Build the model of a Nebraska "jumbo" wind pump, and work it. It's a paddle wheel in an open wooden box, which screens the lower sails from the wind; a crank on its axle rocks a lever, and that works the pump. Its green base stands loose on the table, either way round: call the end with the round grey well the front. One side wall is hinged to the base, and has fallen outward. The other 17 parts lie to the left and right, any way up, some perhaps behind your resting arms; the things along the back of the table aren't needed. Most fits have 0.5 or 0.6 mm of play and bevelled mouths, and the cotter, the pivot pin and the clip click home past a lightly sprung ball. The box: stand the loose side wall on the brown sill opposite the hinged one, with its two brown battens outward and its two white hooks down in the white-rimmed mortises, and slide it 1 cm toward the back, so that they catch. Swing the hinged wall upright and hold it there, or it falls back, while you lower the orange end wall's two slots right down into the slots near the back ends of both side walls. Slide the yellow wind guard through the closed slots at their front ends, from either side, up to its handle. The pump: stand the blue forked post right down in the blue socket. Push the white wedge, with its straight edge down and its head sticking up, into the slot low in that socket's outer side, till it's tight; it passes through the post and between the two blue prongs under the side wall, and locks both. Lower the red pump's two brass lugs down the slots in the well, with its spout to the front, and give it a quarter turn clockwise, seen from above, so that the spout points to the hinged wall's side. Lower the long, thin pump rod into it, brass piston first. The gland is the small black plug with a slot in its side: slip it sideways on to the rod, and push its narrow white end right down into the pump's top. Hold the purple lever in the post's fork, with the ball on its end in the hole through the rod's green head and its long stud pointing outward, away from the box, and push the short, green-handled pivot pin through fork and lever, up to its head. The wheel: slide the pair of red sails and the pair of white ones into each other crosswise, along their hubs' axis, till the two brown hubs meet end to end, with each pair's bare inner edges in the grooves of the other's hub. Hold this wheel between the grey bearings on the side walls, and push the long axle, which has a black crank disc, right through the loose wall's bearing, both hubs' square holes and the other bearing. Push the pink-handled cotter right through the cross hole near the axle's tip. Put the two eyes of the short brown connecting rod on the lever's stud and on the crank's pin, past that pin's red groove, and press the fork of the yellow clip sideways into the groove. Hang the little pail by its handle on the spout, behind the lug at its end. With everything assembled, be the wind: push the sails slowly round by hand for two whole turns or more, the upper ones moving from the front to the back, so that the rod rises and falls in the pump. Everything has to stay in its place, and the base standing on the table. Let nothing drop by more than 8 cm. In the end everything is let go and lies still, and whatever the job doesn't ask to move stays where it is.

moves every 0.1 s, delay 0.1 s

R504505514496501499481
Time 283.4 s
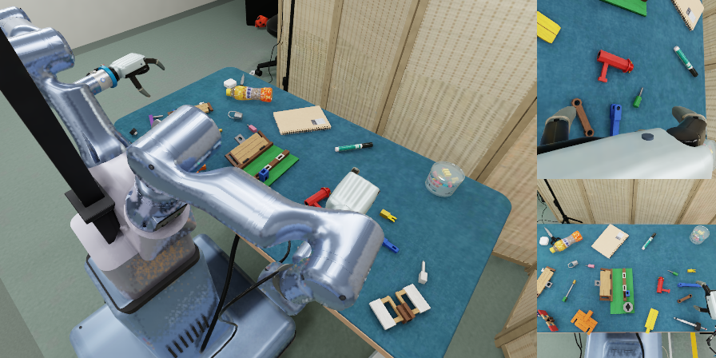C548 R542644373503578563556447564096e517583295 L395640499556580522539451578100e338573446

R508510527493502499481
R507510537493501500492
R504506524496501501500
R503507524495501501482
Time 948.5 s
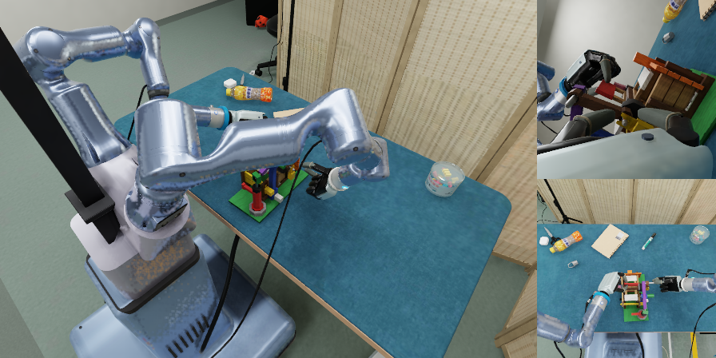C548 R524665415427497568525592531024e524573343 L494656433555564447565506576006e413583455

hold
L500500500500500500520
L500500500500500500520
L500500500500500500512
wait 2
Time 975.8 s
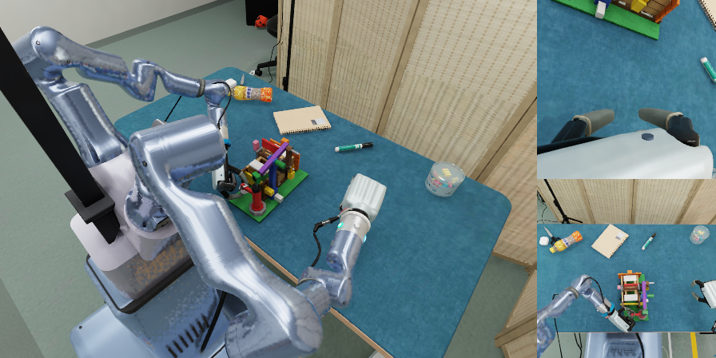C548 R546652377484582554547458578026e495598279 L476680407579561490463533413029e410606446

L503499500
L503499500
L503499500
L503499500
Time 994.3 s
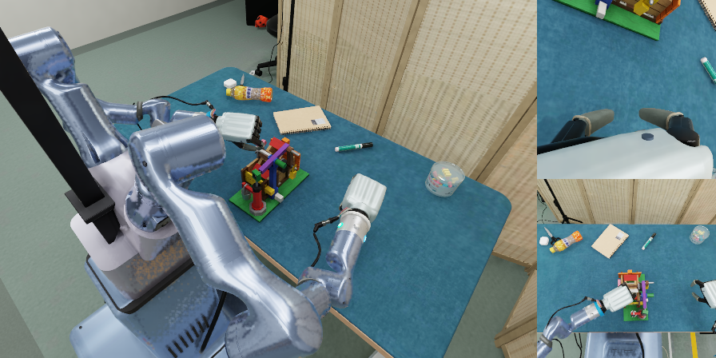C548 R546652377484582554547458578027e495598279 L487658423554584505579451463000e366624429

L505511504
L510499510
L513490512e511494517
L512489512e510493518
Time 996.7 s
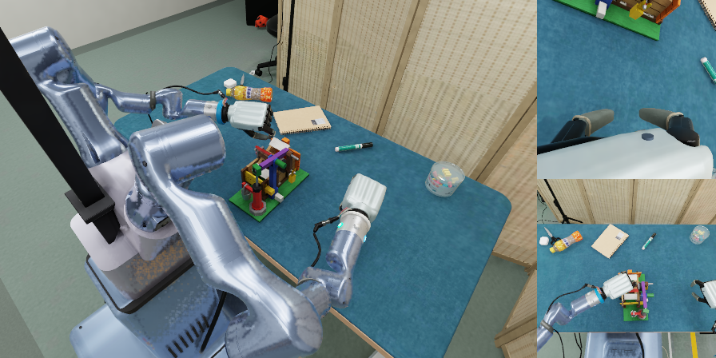C548 R546652377484582554547458578027e495598279 L494651431554584504579451464000e371620437

L488499486
L491500490
L493500492
L494500494
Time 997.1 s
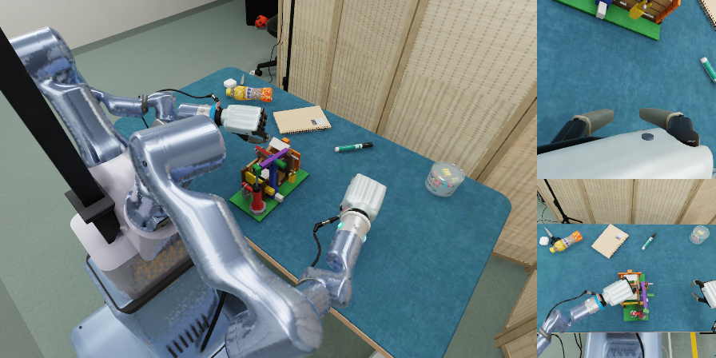C548 R546652377484582554547458578027e495598279 L490651426554584504579451463000e367621435

L495499494
L495500494
L495500495
L495500495
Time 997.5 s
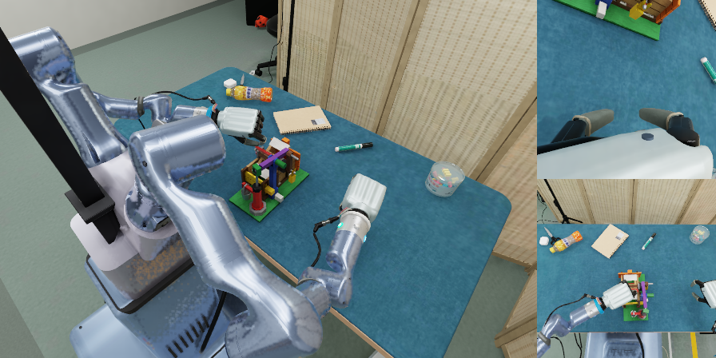C548 R546652377484582554547458578027e495598279 L487651424554584504579451463000e365621433

L497499497
hold
hold
hold
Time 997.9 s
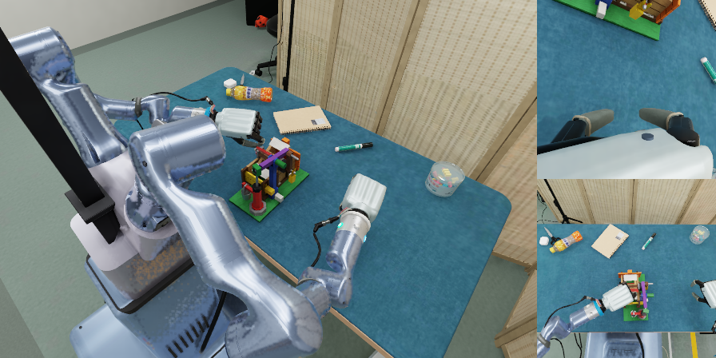C548 R546652377484582554547458578027e495598279 L487651423554584504579451463000e364621432

hold
hold
L500500500500500499500
hold
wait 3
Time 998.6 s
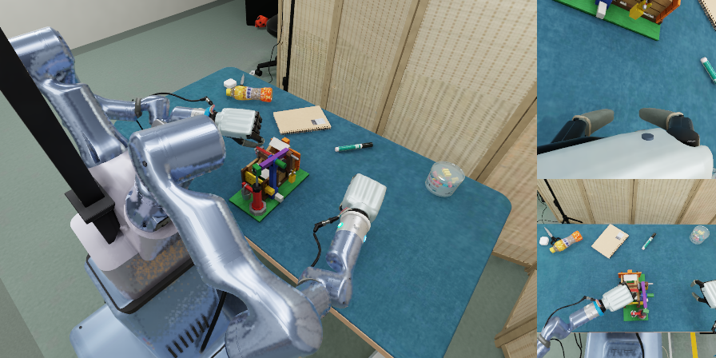C548 R546652377484582554547458578027e495598279 L487651423555584504579450463000e364622431

L501509500
L500518500
L500523500
L500522499
L506510505
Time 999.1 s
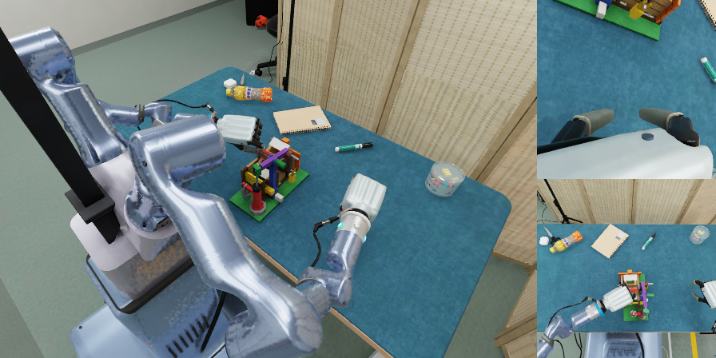C548 R546652377484582554547458578027e495598279 L487659423555584504579451463000e366624430

L511499511
L514490514
L513490515e513493518
L514492516
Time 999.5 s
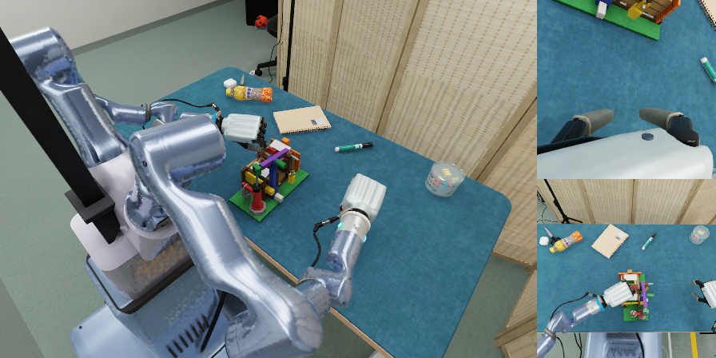C548 R546652377484582554547458578027e495598279 L491657428555584504579450464000e371623432

L514496517
L514500517
L515502516
L514506515
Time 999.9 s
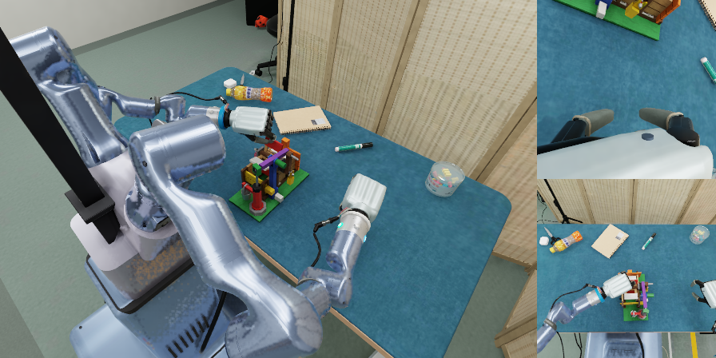C548 R546652377484582554547458578027e495598279 L497658437554584504579451464000e379622437

L514507512
L513511511
L512513510
L508508504
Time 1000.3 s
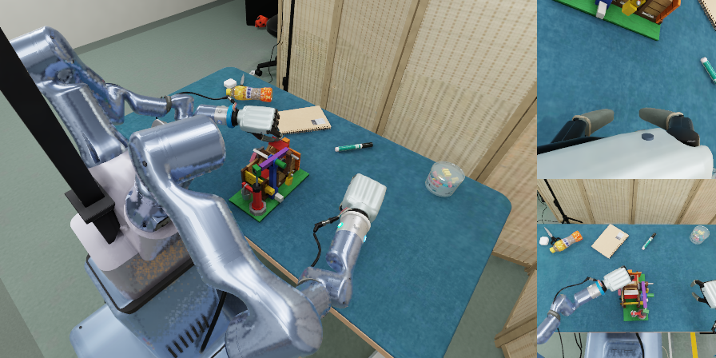C548 R546652377484582554547458578027e495598279 L501662442554584505579451464000e385621439

L504501499
L501475496
L498453497
L488464489
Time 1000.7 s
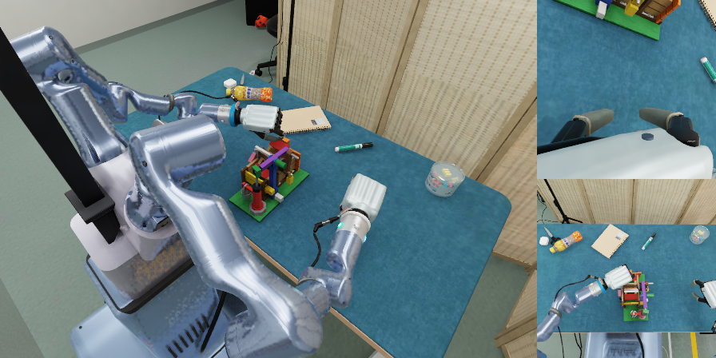C548 R546652377484582554547458578027e495598279 L502653440555583502578449464000e383620439

L478491481
L475504476e471509484
L484501484
L488501487
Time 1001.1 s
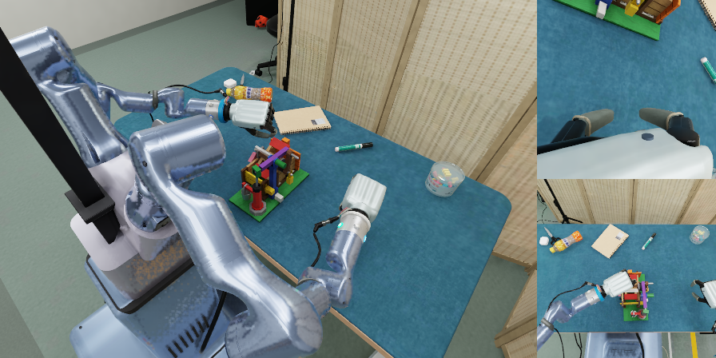C548 R546652377484582554547458578027e495598279 L494650432555584504579450463000e372621437

L488501486
L488501486
L490501490
L492501492
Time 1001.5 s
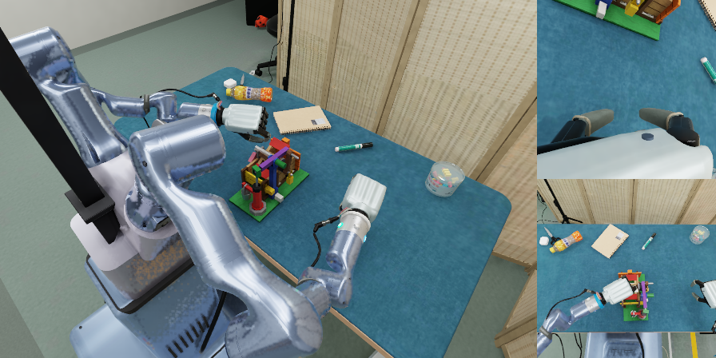C548 R546652377484582554547458578027e495598279 L490651427555584504579450463000e368622434

L494500493
L494500494
L494501494
L494501495
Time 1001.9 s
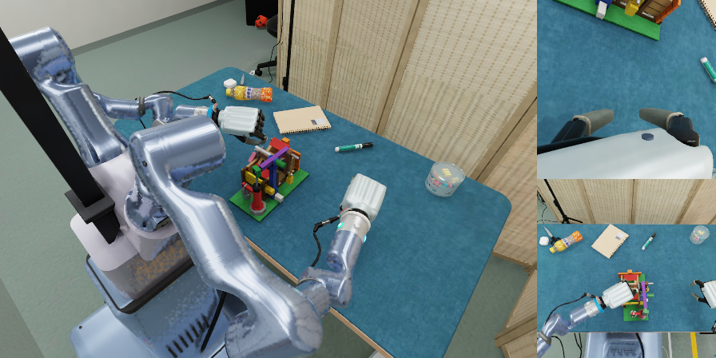C548 R546652377484582554547458578027e495598279 L488650425555583504578450463000e365622433

L495501494
L497501497
L498501499e499498503
hold
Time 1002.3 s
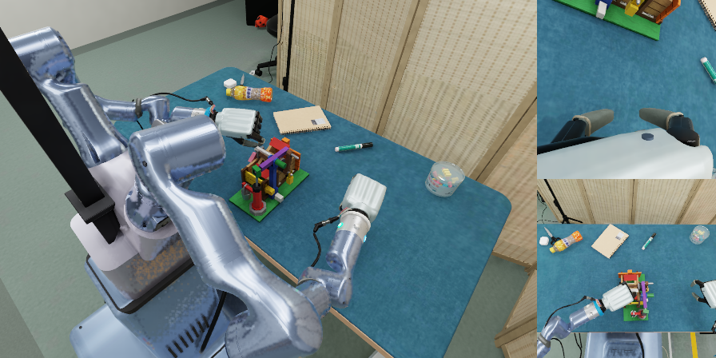C548 R546652377484582554547458578027e495598279 L487651423555583504579450463000e364622432

hold
hold
hold
L500509499
L500518499
